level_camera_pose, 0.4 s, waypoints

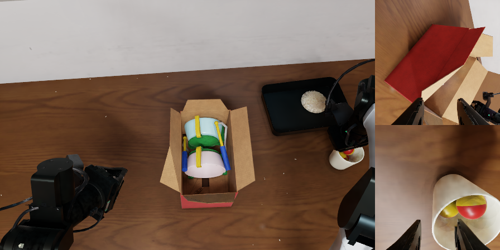R 426 787 351, 11 99 6, 97 -12 21, 28. L -153 638 212, 42 64 64, 35 -77 54, 27. Camera 896, -1 88 47, 100 1 0
R606697338511599506597488521028 L462659303542564564535423554027

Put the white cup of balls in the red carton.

R606703335510599502597490522028 L462659303542564564535423554028
